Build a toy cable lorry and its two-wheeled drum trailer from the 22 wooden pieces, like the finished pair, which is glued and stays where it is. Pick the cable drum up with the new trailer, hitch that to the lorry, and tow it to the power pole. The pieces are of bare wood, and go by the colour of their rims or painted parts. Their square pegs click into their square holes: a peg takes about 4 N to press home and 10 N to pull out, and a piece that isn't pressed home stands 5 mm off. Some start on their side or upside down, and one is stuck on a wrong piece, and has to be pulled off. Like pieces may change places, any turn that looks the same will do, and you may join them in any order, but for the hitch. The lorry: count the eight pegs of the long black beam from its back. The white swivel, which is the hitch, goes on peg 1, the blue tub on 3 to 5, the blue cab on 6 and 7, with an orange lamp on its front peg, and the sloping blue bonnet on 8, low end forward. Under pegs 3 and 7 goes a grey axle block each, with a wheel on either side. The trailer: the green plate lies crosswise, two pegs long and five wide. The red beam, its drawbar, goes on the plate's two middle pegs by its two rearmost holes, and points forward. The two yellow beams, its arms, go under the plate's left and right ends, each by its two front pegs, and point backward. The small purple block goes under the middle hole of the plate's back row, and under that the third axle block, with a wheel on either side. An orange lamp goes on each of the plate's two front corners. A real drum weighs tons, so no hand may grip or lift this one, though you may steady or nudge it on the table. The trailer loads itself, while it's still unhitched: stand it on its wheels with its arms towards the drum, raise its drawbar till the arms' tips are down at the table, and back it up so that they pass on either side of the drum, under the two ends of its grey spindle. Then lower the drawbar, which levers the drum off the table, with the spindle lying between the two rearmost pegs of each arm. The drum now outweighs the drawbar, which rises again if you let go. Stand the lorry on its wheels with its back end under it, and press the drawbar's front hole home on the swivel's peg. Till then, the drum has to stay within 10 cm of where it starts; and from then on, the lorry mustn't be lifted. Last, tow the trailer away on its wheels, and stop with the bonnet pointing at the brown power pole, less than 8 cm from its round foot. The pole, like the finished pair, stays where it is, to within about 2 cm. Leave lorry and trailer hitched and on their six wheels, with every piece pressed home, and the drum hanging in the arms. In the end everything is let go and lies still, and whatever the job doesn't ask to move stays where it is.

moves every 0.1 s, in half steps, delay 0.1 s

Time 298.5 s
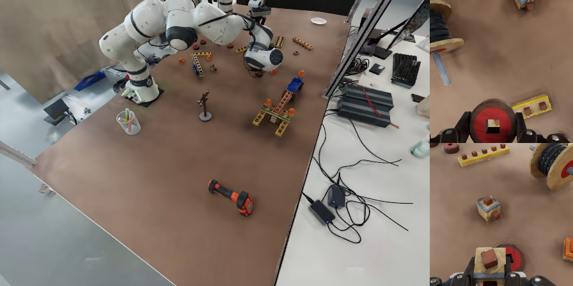C556 R567678520499567574600500502032e463578453 L566656596500600500402500479051e525524687

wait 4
R503500503498504501490
R508500509498510501490
R514500517498518501490
R519500523497526503490
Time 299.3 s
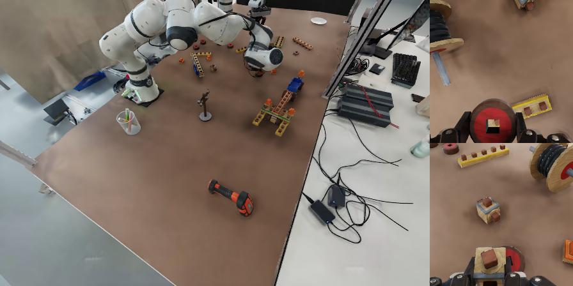C556 R568678520500567574600499501032e463578453 L566656596500600500402500479051e525524687

R510502521498524504490
R504502520497522505490
R500500516497522505490
R501498510497520505490
